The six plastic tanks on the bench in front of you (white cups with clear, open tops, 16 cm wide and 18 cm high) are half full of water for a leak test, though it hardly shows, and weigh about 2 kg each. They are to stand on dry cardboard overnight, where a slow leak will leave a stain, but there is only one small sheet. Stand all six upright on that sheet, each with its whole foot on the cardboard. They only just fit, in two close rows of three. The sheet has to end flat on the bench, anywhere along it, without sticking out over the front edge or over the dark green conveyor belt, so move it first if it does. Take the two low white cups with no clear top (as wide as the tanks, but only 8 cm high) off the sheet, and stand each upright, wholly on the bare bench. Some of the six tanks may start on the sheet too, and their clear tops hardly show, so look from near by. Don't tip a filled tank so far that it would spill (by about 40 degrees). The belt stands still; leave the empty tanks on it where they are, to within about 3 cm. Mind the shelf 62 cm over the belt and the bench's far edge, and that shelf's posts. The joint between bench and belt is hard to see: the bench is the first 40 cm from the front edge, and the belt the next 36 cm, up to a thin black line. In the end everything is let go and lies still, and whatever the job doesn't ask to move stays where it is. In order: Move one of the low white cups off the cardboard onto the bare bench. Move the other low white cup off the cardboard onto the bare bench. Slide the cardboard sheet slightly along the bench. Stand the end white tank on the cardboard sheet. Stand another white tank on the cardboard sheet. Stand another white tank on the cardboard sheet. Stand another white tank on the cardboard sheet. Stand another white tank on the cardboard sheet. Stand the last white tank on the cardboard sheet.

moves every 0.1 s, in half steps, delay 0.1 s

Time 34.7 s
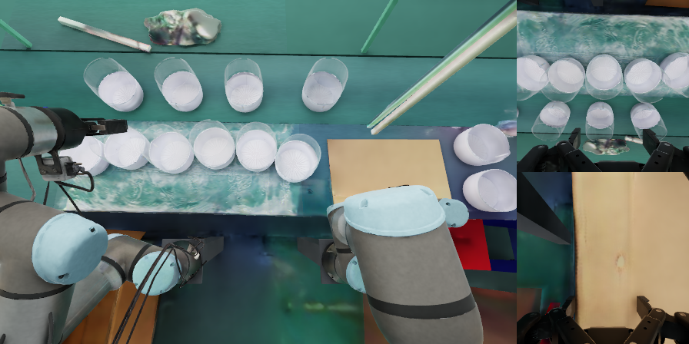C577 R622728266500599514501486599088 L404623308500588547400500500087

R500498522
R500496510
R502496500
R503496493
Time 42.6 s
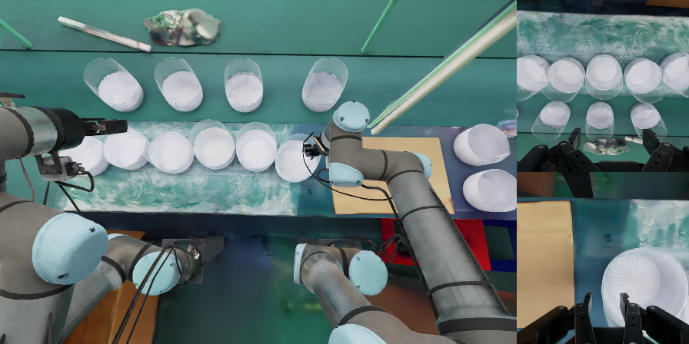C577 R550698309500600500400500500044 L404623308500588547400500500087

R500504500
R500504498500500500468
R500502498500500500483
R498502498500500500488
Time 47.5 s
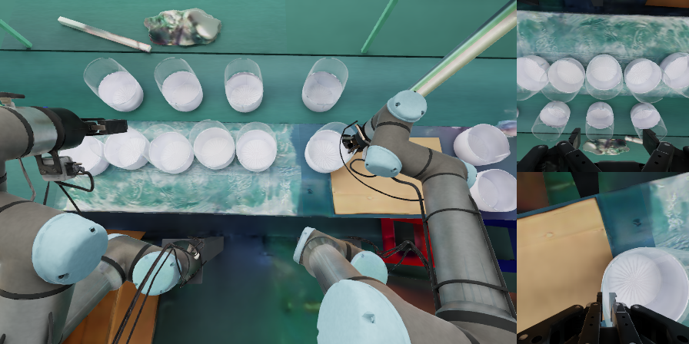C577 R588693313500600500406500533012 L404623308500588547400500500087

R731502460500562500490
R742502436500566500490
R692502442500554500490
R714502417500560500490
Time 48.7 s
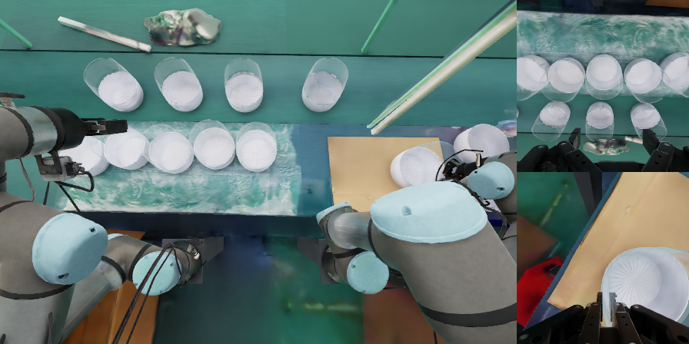C577 R661694280500600500453500588012 L404623308500588547400500500087

R611504358500544500490
R594502369500540500490
R570502399500530500490
R544502432500520500490
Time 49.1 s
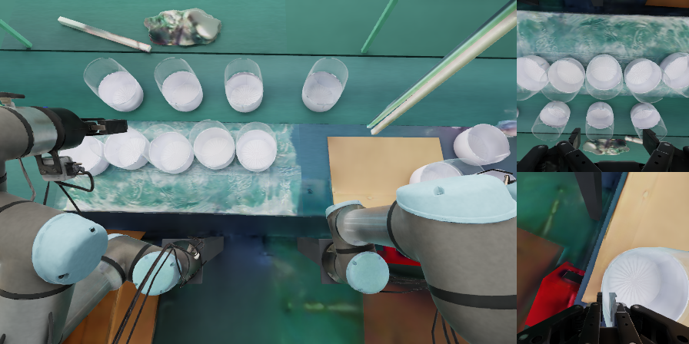C577 R674694264500600500469500595012 L404623308500588547400500500087

R525502460500512500490
R512502479
R506502491
R503502495
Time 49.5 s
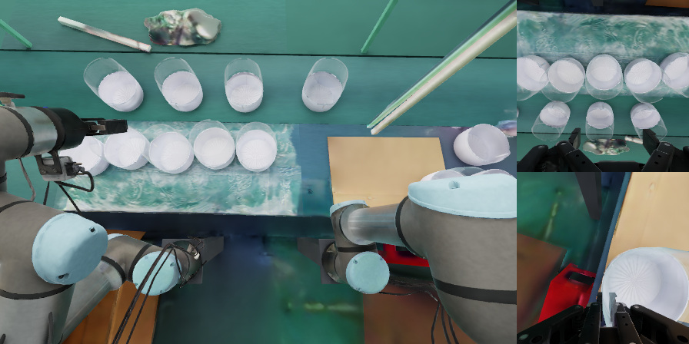C577 R676694259500600500474500597012 L404623308500588547400500500087

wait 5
R500502500
R498504500
R498506500
R498508500
R496510501
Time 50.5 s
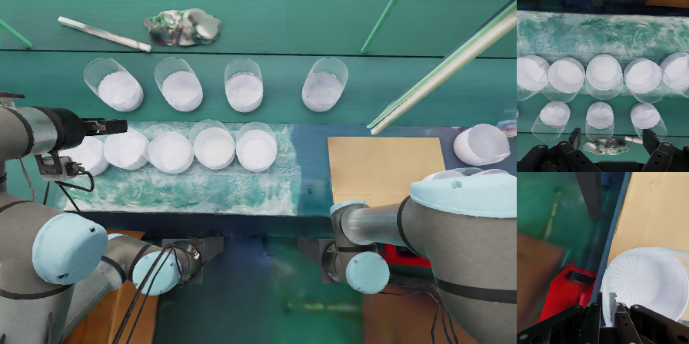C577 R677695259500600500475500597012 L404623308500588547400500500087

R498510500
R498510500
R498510500
R498510500
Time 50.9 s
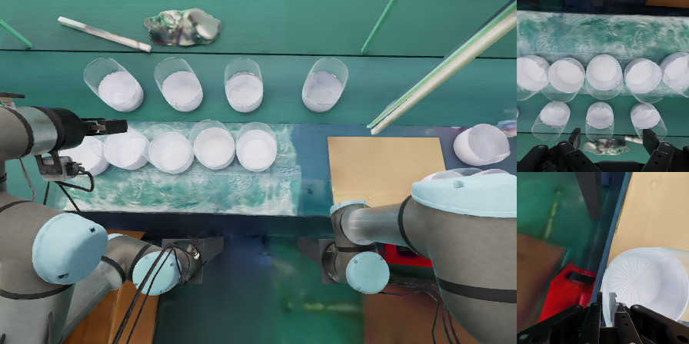C577 R677696259500600500475500597012 L404623308500588547400500500087

R498510500
R498510500
R498510500
R496510501
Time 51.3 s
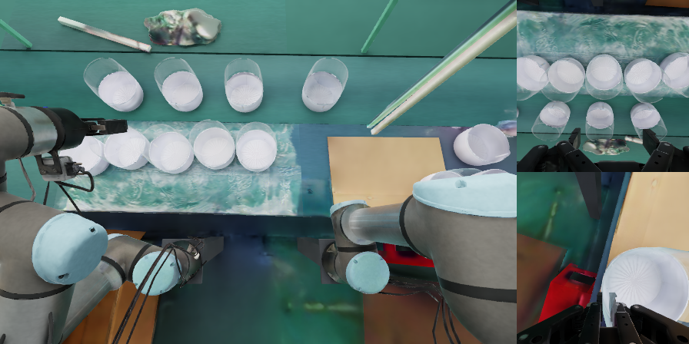C577 R677696259500600500475500597012 L404623308500588547400500500087

R496508501
R496506501
R498504500
hold
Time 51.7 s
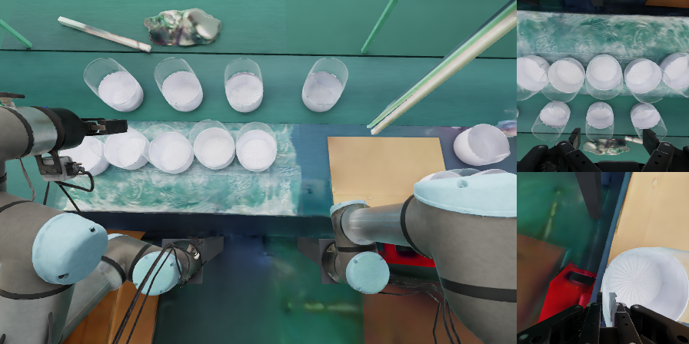C577 R677697259500600500475500597012 L404623308500588547400500500087

hold
hold
R498500500500500500532
R498500500500500500532
R498498500500500500532
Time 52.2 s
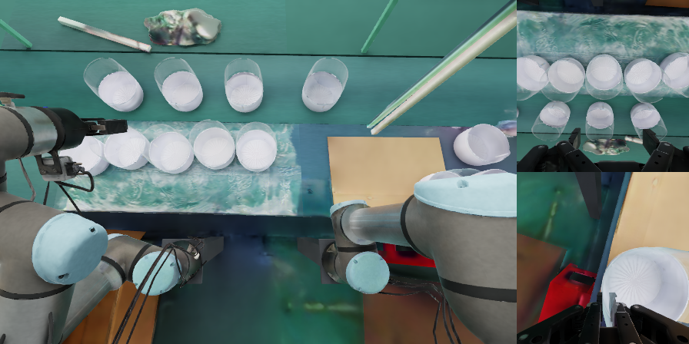C577 R677697259500600500475500597012 L404623308500588547400500500087

R498498500500500500532
R497496496498500500524
R499494496498500500509
R499482496
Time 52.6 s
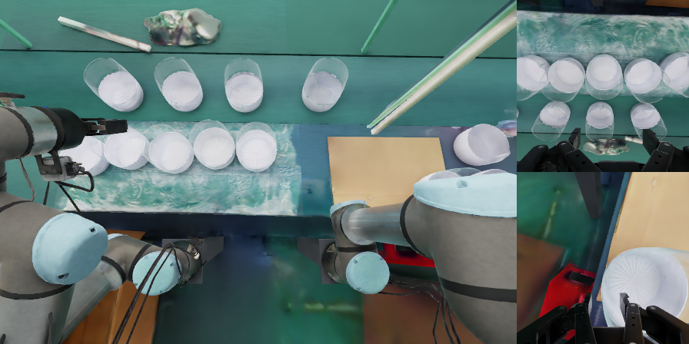C577 R677697259500600500474500597044 L404623308500588547400500500087

R500472498
R502460498
R502454498
R502456498
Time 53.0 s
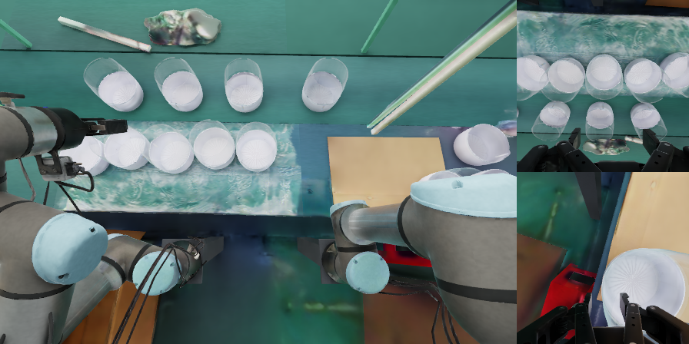C577 R676694259500600500474500597044 L404623308500588547400500500087

R502454498
R502454498
R500452498
R500450498
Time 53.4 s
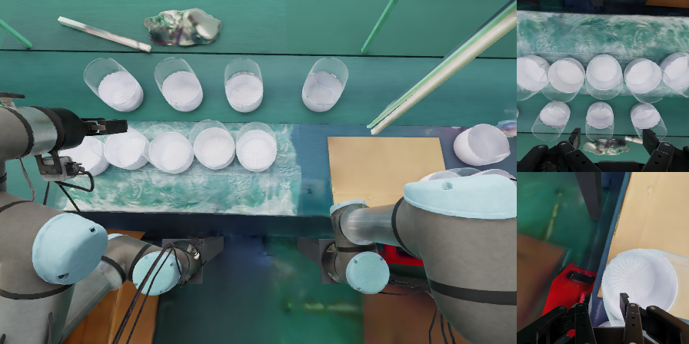C577 R677689259500600500474500597044 L404623308500588547400500500087

R500454498
R500452498
R502452498
R502450498
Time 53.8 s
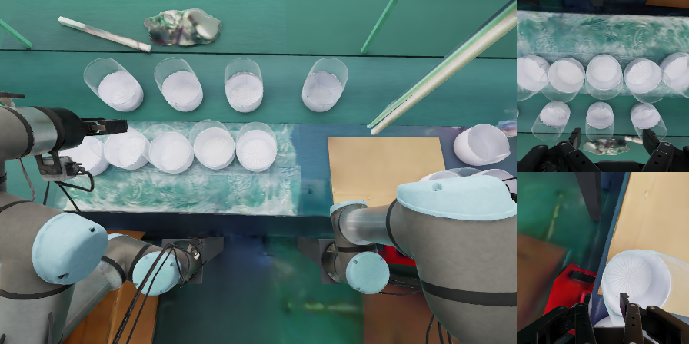C577 R676684259500600500474500597044 L404623308500588547400500500087

R502450498
R502454498
R500466498
R500476498
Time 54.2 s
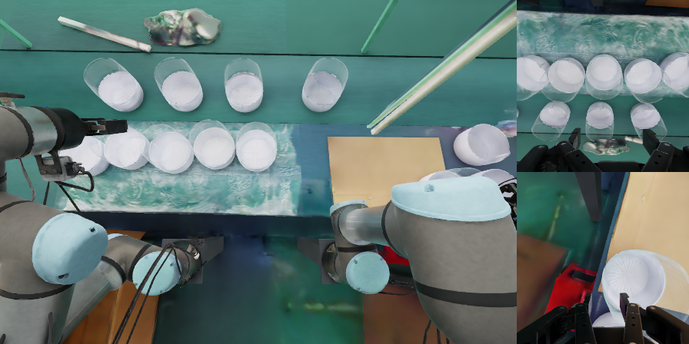C577 R677678259500600500474500597044 L404623308500588547400500500087

R500486498
R500492498
R501494496
R501496496
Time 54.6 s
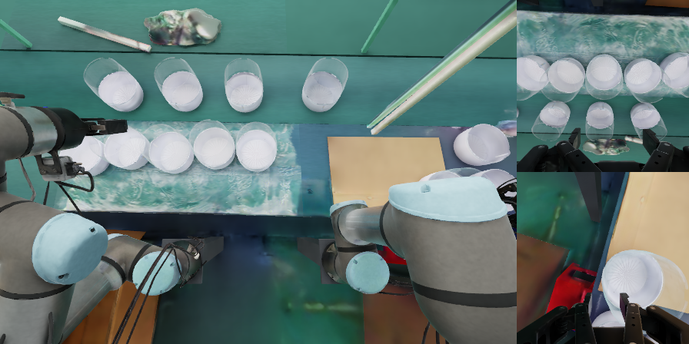C577 R676677259500600500474500597044 L404623308500588547400500500087

R502496498
R502498498
hold
hold
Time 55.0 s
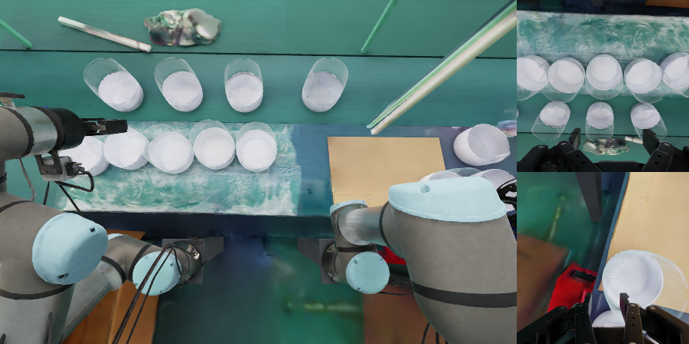C577 R677676259500600500474500597044 L404623308500588547400500500087

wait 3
R497502505500498500500
R490502520500490500500
R480502545500480500500
R466504574500468502500
R448504606500456502500
R427506635500442502500
R405504659500430500500
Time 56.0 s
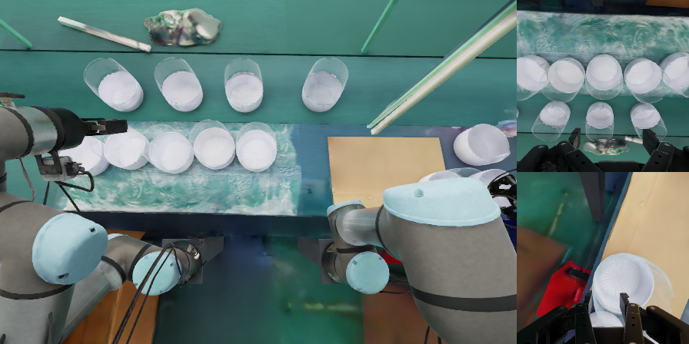C577 R672676268500600500461500592044 L404623308500588547400500500087

R379506681500418500500
R351506695500406500500
R322506702500398500500
R354506657500418500500
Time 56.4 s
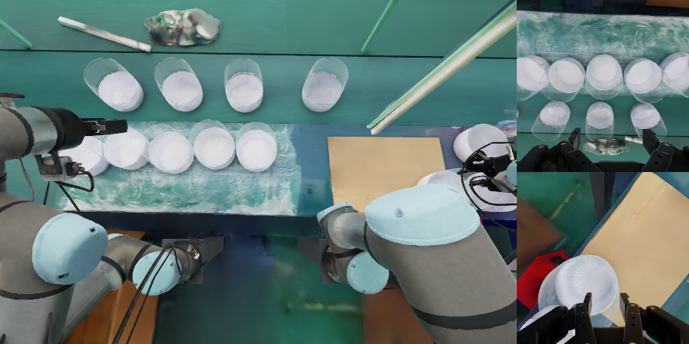C577 R660677287500600500435500576044 L404623308500588547400500500087

R331506656500412500500
R304506653500406500500
R338504620500424500500
R304506622500412500500
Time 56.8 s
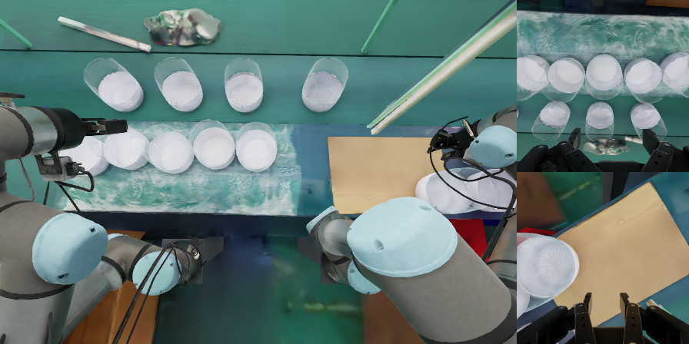C577 R640678307500600500412500547044 L404623308500588547400500500087

R271506619500404500500
R310506593500422500500
R275506589500410500500
R244506577500400500500
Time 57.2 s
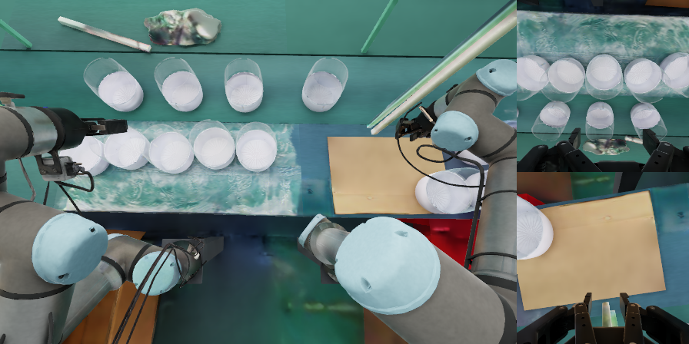C577 R615678321500600500401500512044 L404623308500588547400500500087

R291504558500418500500
R258506546500408500500
R234506528500400500500
R285506516500420500500
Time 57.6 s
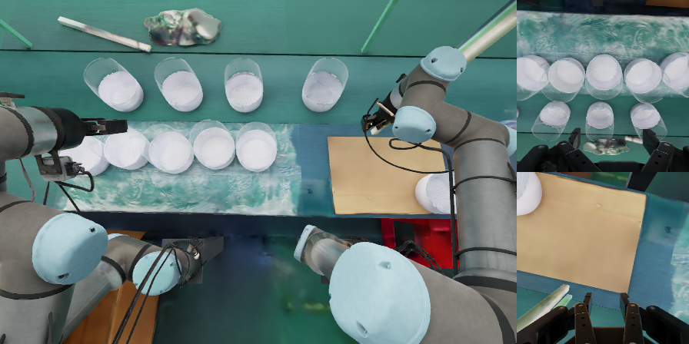C577 R584679330500600500405500470044 L404623308500588547400500500087

R259506499500410500500
R243506479500406500500
R294506478500424500500
R276506461498416500500
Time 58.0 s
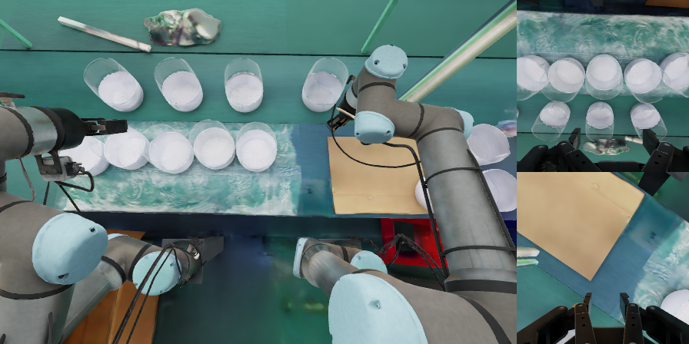C577 R559679330500600500419500441044 L404623308500588547400500500087

R270506441498412500500
R256506422498406500500
R307506432500426500500
R311506419500426500500
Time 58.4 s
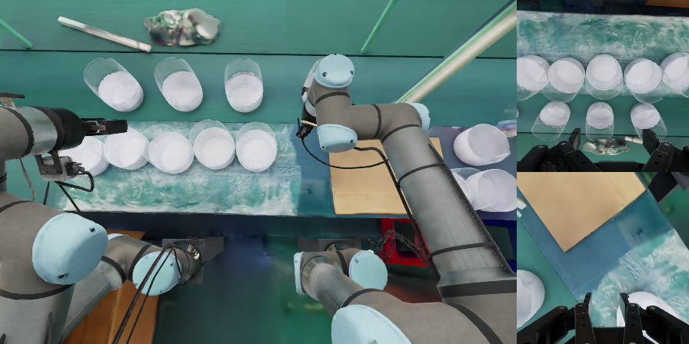C577 R528680323500600500450500414044 L404623308500588547400500500087

R321506411500428500500
R326506402500428500500
R337506400500430500500
R359504406500438500500
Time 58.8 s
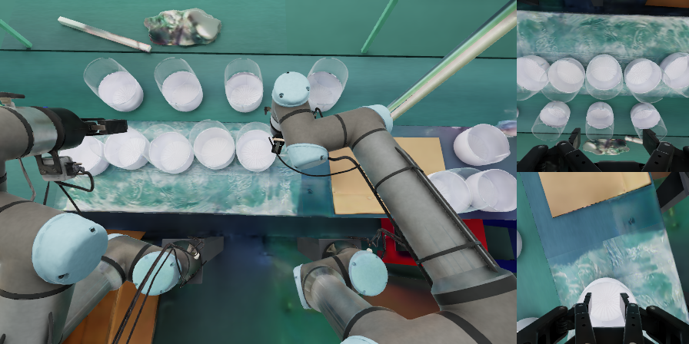C577 R507680313500600500477500403044 L404623308500588547400500500087

R386504419500448500500
R419502439500462500500
R449502459500476500500
R471502475500486500500
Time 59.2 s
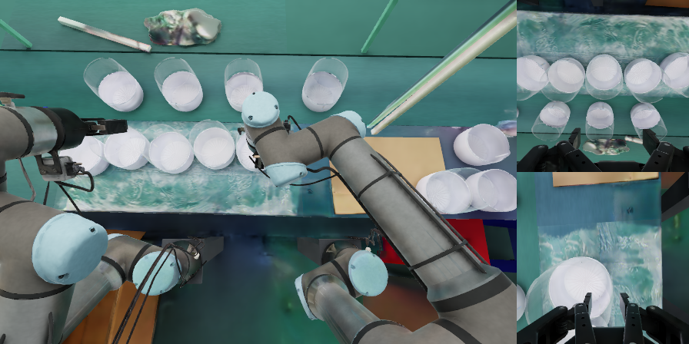C577 R494681304500600500497500400044 L404623308500588547400500500087

R485502487500494500500
R493502493
R495502497
hold
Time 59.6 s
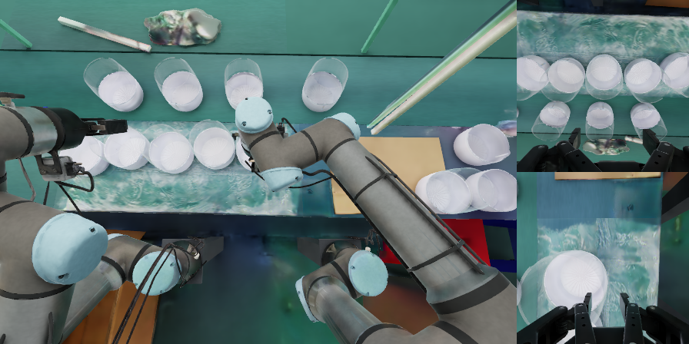C577 R493681302500600500500500400044 L404623308500588547400500500087

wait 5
R502502500
R500506500
R500510500
R500512502
R500514502
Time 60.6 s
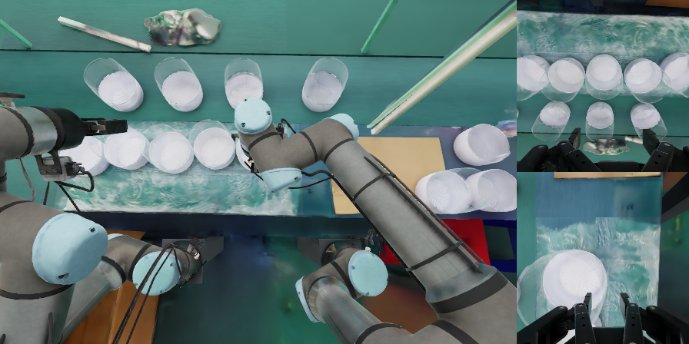C577 R492681302500600500500500400044 L404623308500588547400500500087

R500514502
R500514502
R500514500
R500514500
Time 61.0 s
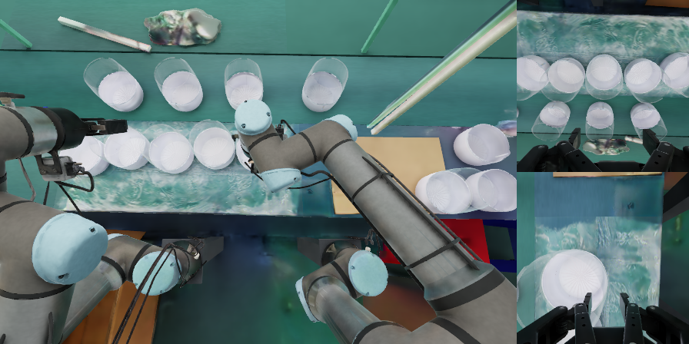C577 R492683302500600500500500400044 L404623308500588547400500500087

R500514500
R500522500
R500530500
R500538500
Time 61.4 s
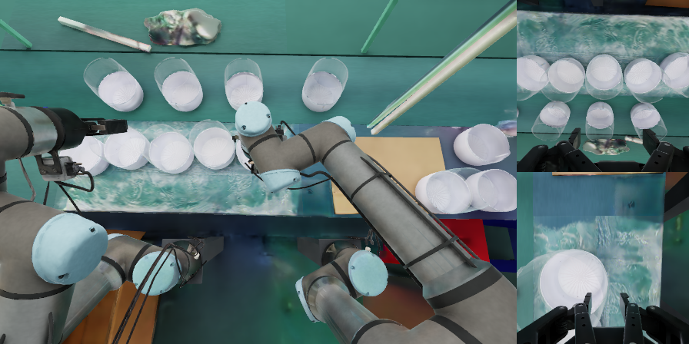C577 R492686302500600500500500400044 L404623308500588547400500500087

R500544500
R500536500
R500538500
R500536500
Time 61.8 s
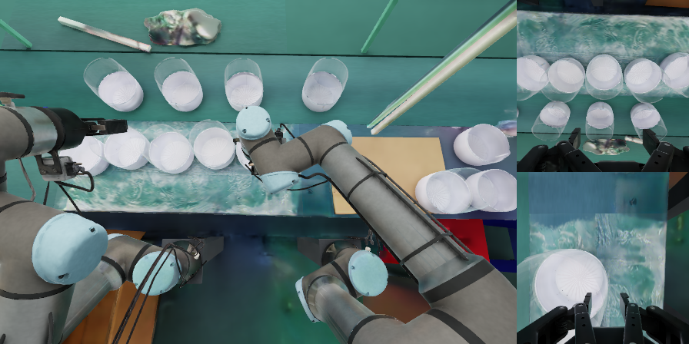C577 R492690302500600500500500400044 L404623308500588547400500500087

R500538500
R500538500
R500536500
R500528500
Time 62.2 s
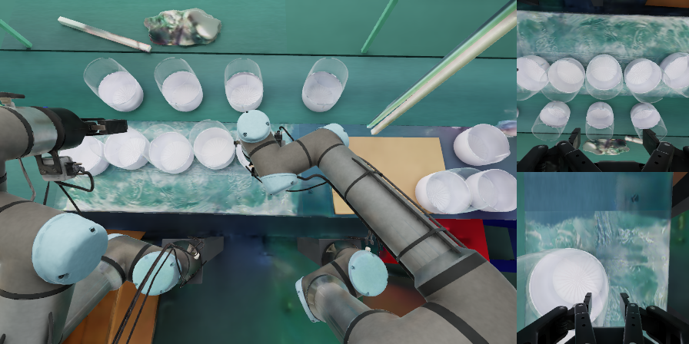C577 R492695302500600500500500400044 L404623308500588547400500500087

R500524500
R500522500
R500516500500500500460
R500510500500500500460
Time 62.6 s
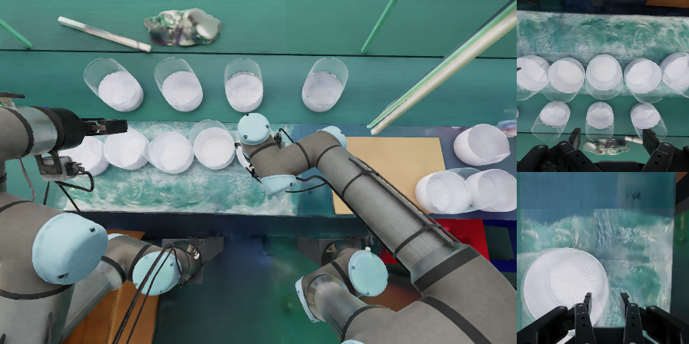C577 R492698302500600500500500400044 L404623308500588547400500500087

R500506500500500500460
hold
R500502500500500500468
R500500500500500500483
